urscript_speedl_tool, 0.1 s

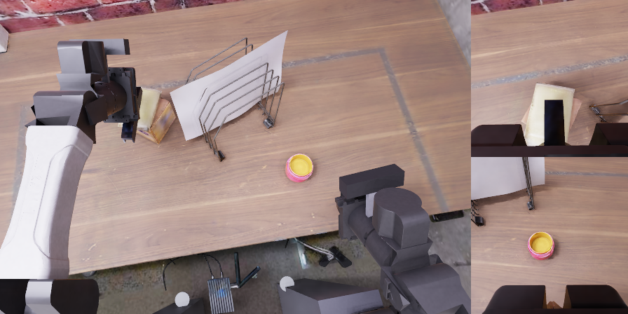R 200 633 116, -17 69 71, 97 0 23, 0. L -235 602 319, 0 79 62, 100 0 0, 21. Camera 773, -2 94 33, 100 2 0

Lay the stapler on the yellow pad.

speedl(in_tool([0.000, 0.000, 0.000, 0.00, 0.00, 0.00]), a=5) # right
rq_move(255) # right
speedl(in_tool([-0.004, -0.003, 0.002, 0.00, 0.00, 0.00]), a=5) # left
rq_move(222) # left
